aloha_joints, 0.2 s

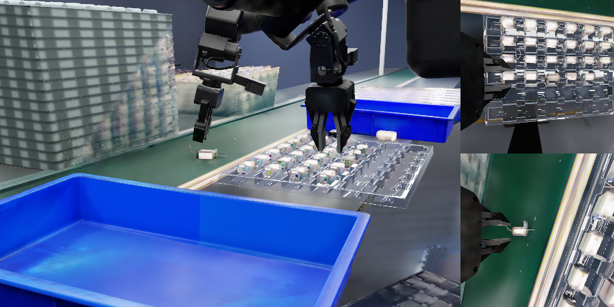R joints -68 -18 80 -59 68 -56 43, 514 -68 49, 22 8 -97, -31 95 1, 30. L joints -70 34 -104 -134 95 68 40, 160 37 76, 0 -22 -97, -100 0 0, 30. Camera -95 973 264, 44 -87 -21, -89 -45 0
[-1.219, 0.592, -1.808, -2.339, 1.658, 1.195, 0.690, 0.28, -1.193, -0.310, 1.404, -1.028, 1.182, -0.976, 0.758, 0.28]

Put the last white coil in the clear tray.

[-1.219, 0.592, -1.808, -2.339, 1.658, 1.195, 0.690, 0.27, -1.179, -0.320, 1.414, -1.048, 1.190, -0.970, 0.761, 0.41]
